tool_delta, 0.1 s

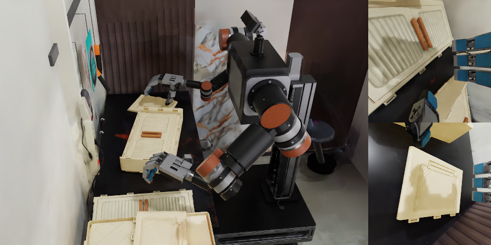R -137 1221 2043, -18 98 -4, 71 10 -70, 117, tips -102 -41 148, -148 -180 139, -119 -197 137, -90 -214 134. L -88 1189 1320, -29 94 17, -95 -27 -12, 56, tips -100 60 138, -109 131 141, -81 146 139, -50 154 133. Camera 1322, 0 56 83, 100 0 0

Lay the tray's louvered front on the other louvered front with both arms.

R432523444501488496502i500500500m500501500r500501500 L500500500500500500501t500500500
